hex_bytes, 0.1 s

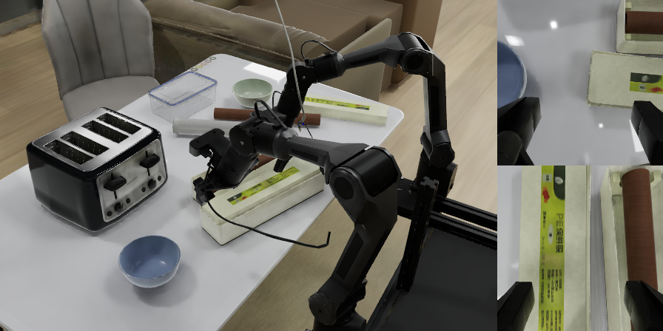R 45 810 1107, -32 92 -23, -63 -2 78, 68. L -65 764 930, -33 88 35, 74 1 67, 71. Camera 939, 0 60 80, 100 0 0

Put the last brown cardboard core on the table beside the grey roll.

7438EC7D38128057E5A8E80080080080080080032D
